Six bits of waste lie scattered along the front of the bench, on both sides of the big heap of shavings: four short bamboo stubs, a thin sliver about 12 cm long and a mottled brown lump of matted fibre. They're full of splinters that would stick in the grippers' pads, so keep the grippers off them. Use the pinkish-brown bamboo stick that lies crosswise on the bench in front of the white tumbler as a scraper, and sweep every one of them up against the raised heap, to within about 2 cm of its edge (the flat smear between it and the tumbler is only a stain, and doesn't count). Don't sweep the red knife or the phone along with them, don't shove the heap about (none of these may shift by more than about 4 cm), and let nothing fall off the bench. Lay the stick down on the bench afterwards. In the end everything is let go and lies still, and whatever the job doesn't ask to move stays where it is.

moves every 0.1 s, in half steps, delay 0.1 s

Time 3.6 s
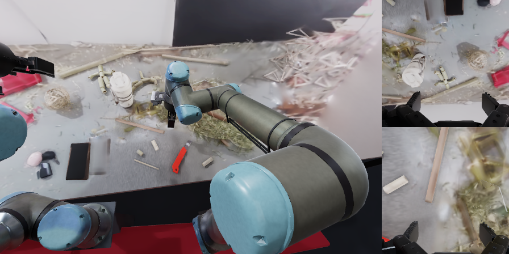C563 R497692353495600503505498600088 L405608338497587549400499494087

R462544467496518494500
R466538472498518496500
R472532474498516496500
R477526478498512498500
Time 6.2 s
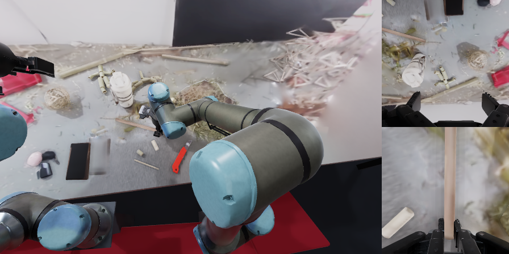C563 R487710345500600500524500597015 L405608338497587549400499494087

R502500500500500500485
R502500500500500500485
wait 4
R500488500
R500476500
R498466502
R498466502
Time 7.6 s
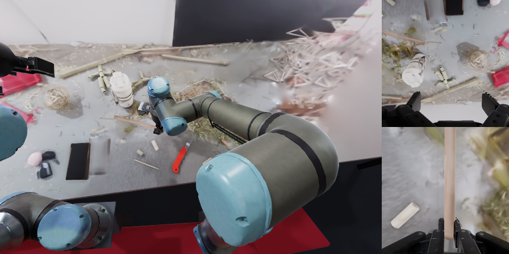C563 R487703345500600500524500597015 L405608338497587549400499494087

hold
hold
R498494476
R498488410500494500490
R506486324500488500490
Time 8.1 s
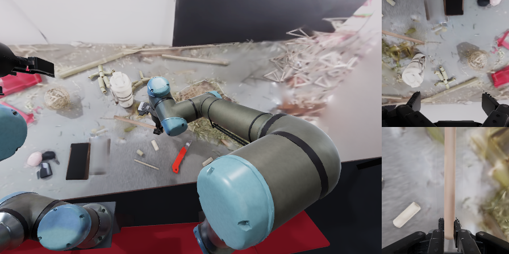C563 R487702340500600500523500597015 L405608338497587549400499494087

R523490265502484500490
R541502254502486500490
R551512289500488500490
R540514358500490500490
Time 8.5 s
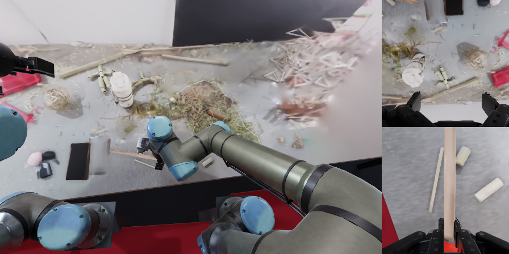C563 R493701302500600500515500599015 L405608338497587549400499494087

R519508435
R503504484
hold
hold
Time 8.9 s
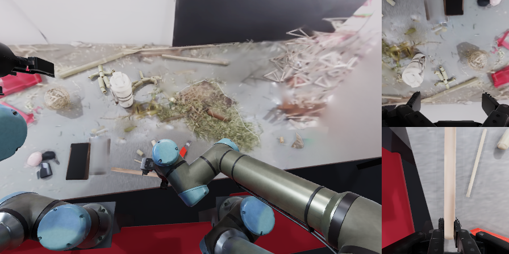C563 R496703289500600500512500599015 L405608338497587549400499494087

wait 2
R500512500
R500524500500500498490
R502532498498500496490
R500526502
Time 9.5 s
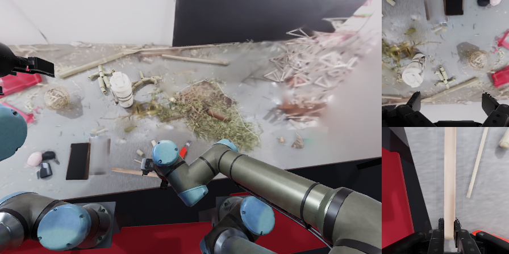C563 R496706289501600500512500599015 L405608338497587549400499494087

R500522504
R497514508
R499510512
R496504522
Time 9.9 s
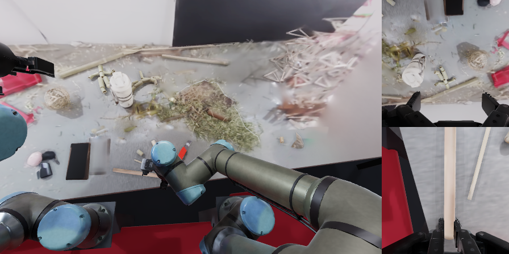C563 R496709290502600499512500599015 L405608338497587549400499494087

R496500530
R496500534
R498500534
R498500532
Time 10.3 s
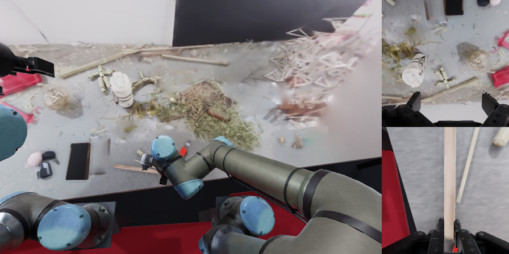C563 R496710296502600499512500599015 L405608338497587549400499494087

R498498532
R500500532
R502500532500502498490
R502500532
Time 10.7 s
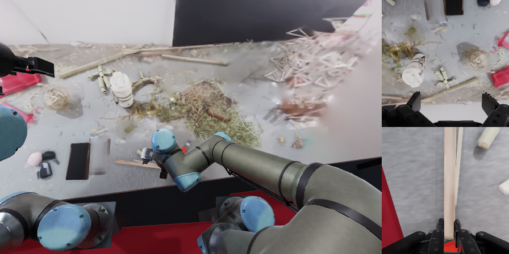C563 R496710301502600499512500599015 L405608338497587549400499494087

R502500530500504500490
R504500530
R504500532500506500490
R506498534
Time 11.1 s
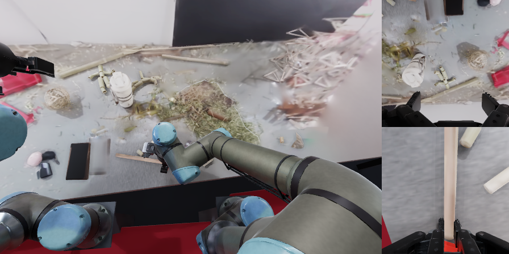C563 R496710307502600499514500599015 L405608338497587549400499494087

R508500533500506500490
R506500530
R506500530500506500490
R506500530500506500490
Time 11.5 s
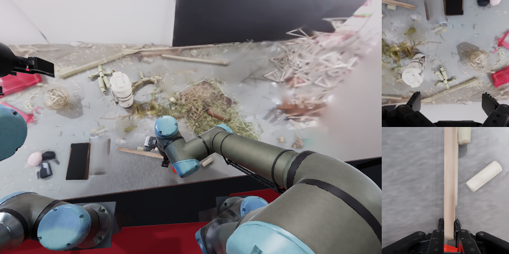C563 R497710312503600499517500599015 L405608338497587549400499494087

R510500531500508500490
R510500531500506500490
R508498531500506500490
R510500531500506500490
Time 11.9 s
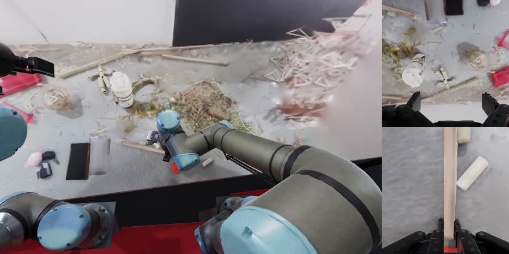C563 R499710318503600499521500598015 L405608338497587549400499494087

R512500531500508500490
R512500531500508500490
R510498531500508500490
R510500529500506500490
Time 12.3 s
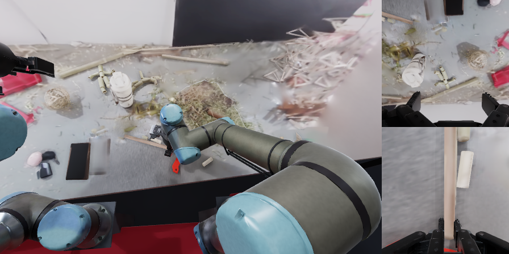C563 R501710324503600499526500597015 L405608338497587549400499494087

R512500529500506500490
R512500529500506500490
R514500531500508500490
R514500531500508500490
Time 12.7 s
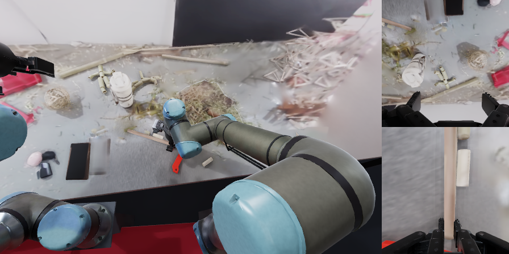C563 R503710329503600499529500596015 L405608338497587549400499494087

R512500529500506500490
R512500529500506500490
R512500529500506500490
R512500531500506500490
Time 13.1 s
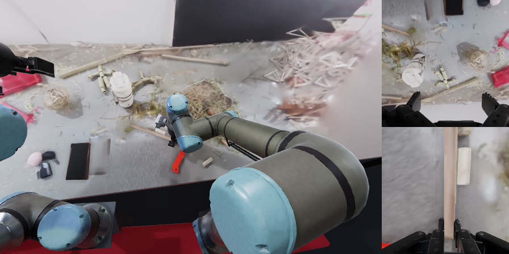C563 R506710335503600499534500594015 L405608338497587549400499494087

R512500531500506498490
R512500529500506498490
R512500529
R512500529500504500490
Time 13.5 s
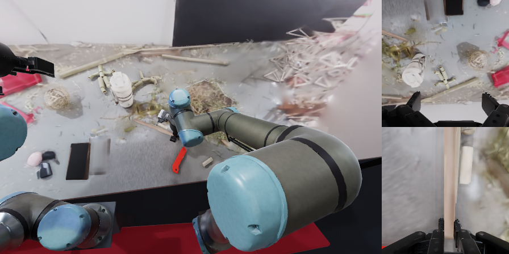C563 R508710340503600499537499593015 L405608338497587549400499494087

R512500531498504500490
R512500531498506500490
R510500529
R508500525
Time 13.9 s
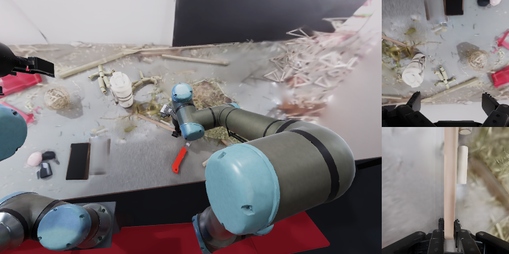C563 R510710346503600498540500592015 L405608338497587549400499494087

R507500519500502500490
R503500514
R501500510
R500500506502500504490
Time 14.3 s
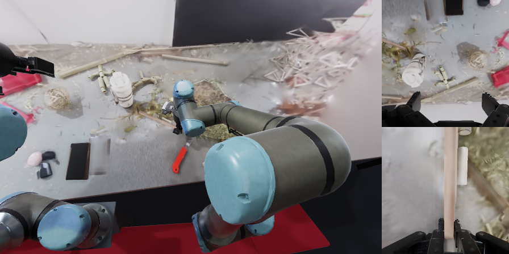C563 R511710348503600498540500591015 L405608338497587549400499494087

R500500502503500508490
R497498492504500506490
R493494485
R493496485
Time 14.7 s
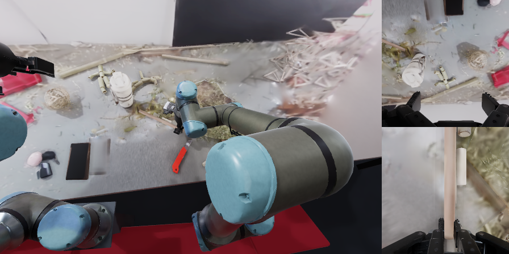C563 R511710348500600500540500591015 L405608338497587549400499494087

R493488485
R493480485
R491474485
R493474487
